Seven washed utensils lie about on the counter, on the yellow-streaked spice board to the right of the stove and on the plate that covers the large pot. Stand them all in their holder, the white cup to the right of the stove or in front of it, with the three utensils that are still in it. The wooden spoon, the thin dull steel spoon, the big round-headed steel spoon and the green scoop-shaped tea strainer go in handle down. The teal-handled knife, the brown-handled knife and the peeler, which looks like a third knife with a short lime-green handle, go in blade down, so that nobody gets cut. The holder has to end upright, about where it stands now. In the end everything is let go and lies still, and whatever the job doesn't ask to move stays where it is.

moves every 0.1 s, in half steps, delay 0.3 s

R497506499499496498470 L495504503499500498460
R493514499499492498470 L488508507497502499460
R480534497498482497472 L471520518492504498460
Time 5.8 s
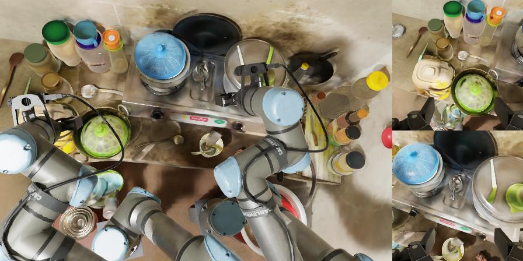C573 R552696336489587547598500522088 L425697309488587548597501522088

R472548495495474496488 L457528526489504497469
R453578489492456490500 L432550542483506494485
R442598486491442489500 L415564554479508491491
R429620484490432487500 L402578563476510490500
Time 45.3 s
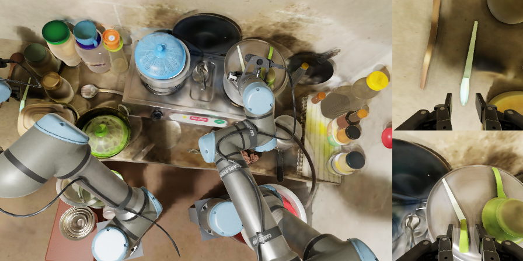C573 R570720367514576563597501477034 L344784358500600500600500509039

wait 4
R500502500
hold
hold
R500502500
hold
hold
hold
R500502500
hold
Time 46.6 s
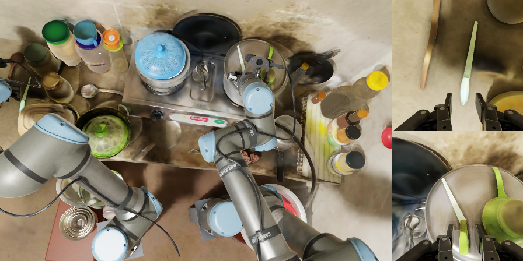C573 R570721367514576563597501477034 L344784358500600500600500509039

R499502498
R499502498
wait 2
R500498500
R500498500500500500466
R500498500500500500466
R500498500500500500468
R500500500500500500484
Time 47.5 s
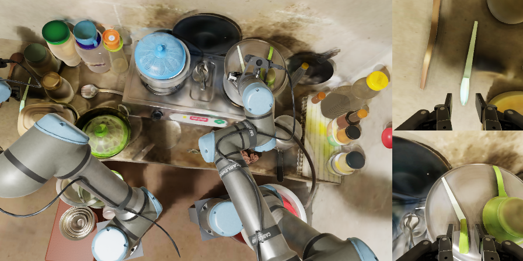C573 R570721367514576563597500477033 L344784358500600500600500509039

hold
hold
hold
hold
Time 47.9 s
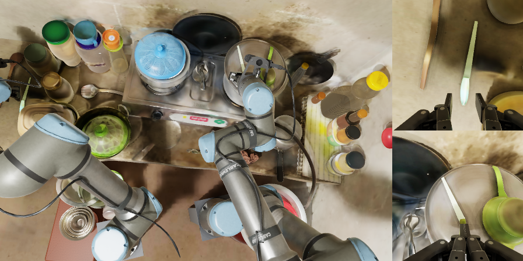C573 R570721367514576563597500477001 L344784358500600500600500509039

R500500500500500500531
R500500500500500500531
R500500500500500500529
R500500500500500500516
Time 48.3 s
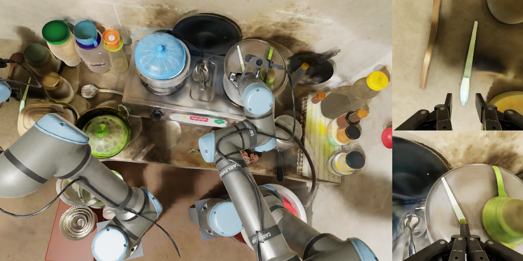C573 R570721367514576563597500477009 L344784358500600500600500509039

R500502500
R500504500
R500506500
R500506500
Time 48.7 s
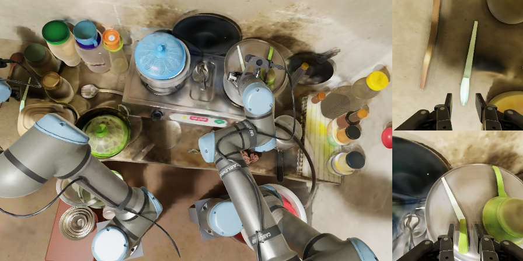C573 R570721367514576563597500477031 L344784358500600500600500509039

R500506500
R500504500
R500504500
hold
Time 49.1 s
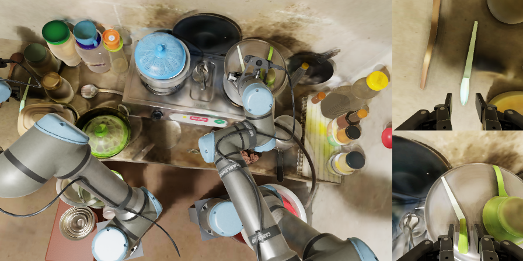C573 R570721367514576563597501477031 L344784358500600500600500509039

hold
R500502500
R500502500
R500502500
R500502500
R500502500
R500502500
R500502500
hold
R501502502
hold
R500502500
hold
R500502500
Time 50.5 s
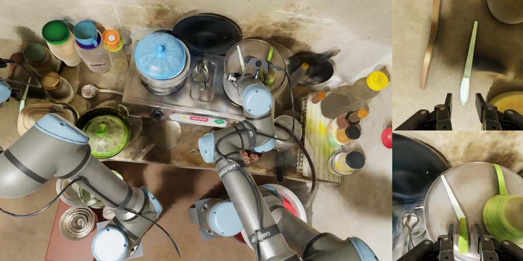C573 R570722367514576563597500477031 L344784358500600500600500509039

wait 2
R500502500
hold
R500502500
R500502500
hold
R500502500
hold
R500502500
hold
R500502500
hold
R500502500
R500502500
hold
R500504500
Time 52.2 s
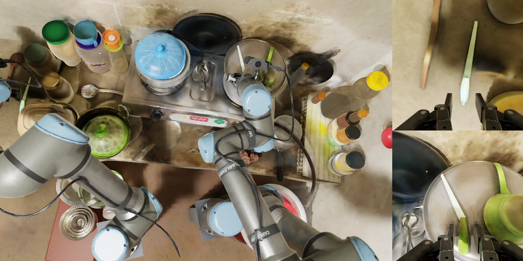C573 R570723367514576563597501477031 L344784358500600500600500509039

hold
R500500500
hold
hold
hold
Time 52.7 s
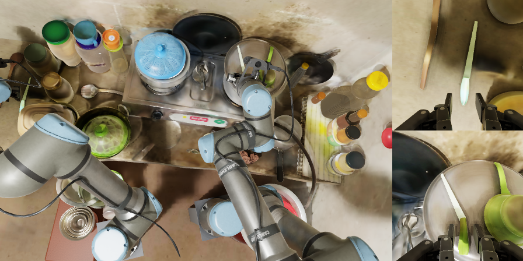C573 R570723367514576563597501477031 L344784358500600500600500509039

hold
R500498500
R500498500500500500469
R500498500500500500469
R500498500500500500471
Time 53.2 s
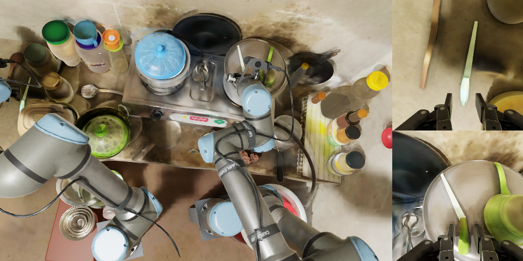C573 R570723367514576563597500477030 L344784358500600500600500509039

R500500500500500500487
R500500500500500500488
R500500500501500502488
hold
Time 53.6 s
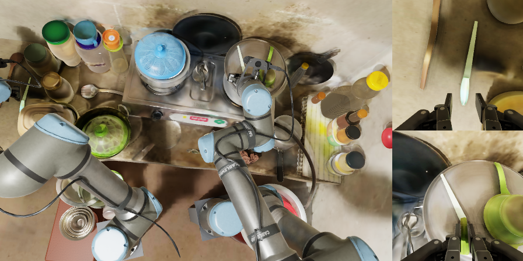C573 R570723367514576563597501477013 L344784358500600500600500509039

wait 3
R500496500
R500492500
R500482500
R499474503
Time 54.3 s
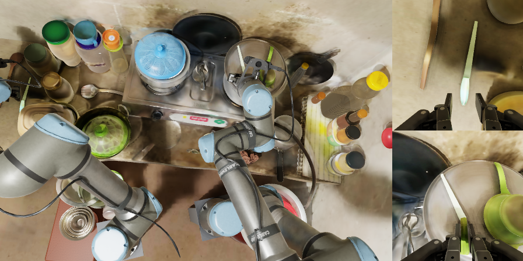C573 R570723367514576563597501477013 L344784358500600500600500509039

R495462496
R491454491
R468454472494500515490
R448460456488502527490
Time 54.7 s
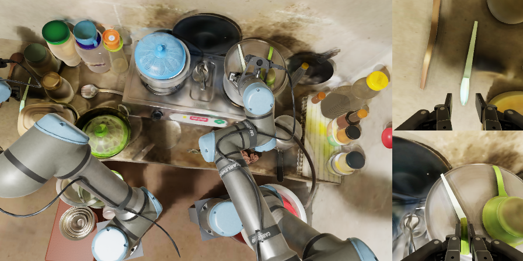C573 R570720367514576563597501477013 L344784358500600500600500509039

R417486429478506547490
R401510416469512556490
R401526404461522561490
R412524403453532560490
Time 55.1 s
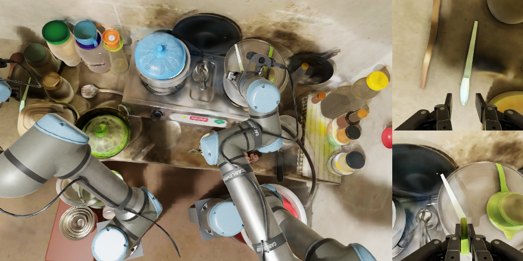C573 R561713359503582558596513476013 L344784358500600500600500509039

R438524409448544551490
R456524417446550543490
R472532420443554534490
R476540420440554529490
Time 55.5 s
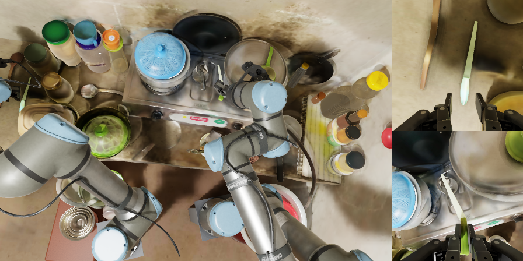C573 R545718342479591535579537452013 L344784358500600500600500509039

R477548417437554523490
R478550414435554520490
R478548411435552515490
R479544413438552512490
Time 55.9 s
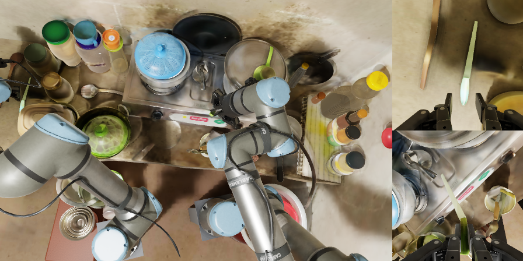C573 R540725327468594509550525417013 L344784358500600500600500509039

R483534427449542508490
R486526442460534506490
R491514464475522505490
R494508476483516503490
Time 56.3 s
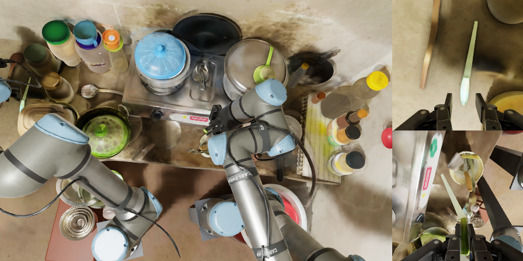C573 R536733311460590484520492402013 L344784358500600500600500509039

R497502490491506500490
hold
hold
hold
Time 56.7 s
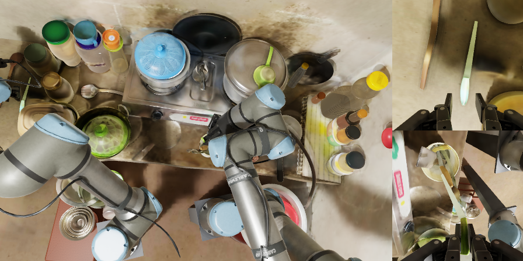C573 R535735306456587478509480403013 L344784358500600500600500509039

hold
R503502501
R505506497
R507506492502502499490
R507506487
R498520488499500503490
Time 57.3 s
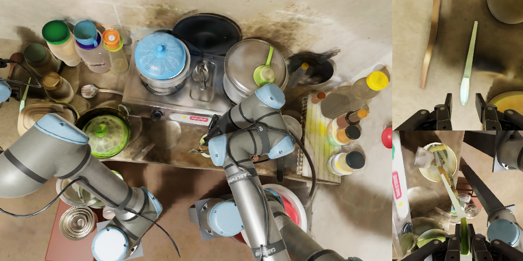C573 R536736306456587477510479403013 L344784358500600500600500509039

R487538489498496508490
R492550498497496506490
R507552505
R515544510
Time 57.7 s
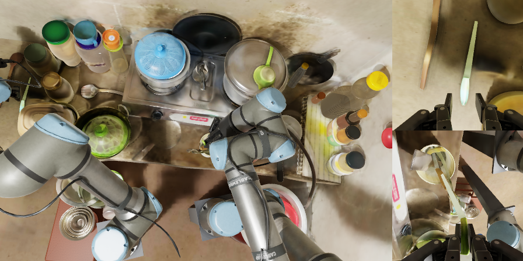C573 R535739304455586477510479403013 L344784358500600500600500509039

R515540506
R509528504
R509526504
R506516503
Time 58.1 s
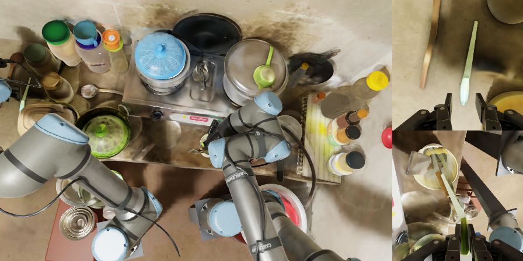C573 R537747305454585476511479403013 L344784358500600500600500509039

R505514502
R503506501
R500504500
hold
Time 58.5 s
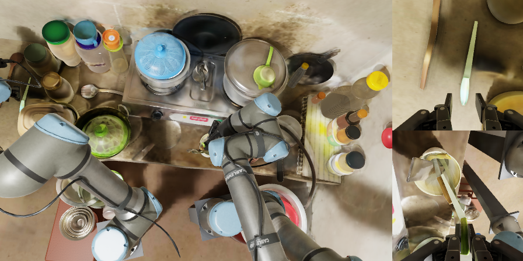C573 R538750305454585476511479403013 L344784358500600500600500509039

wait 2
R503506501
R505512502
R506516503
R506516503
R505516504
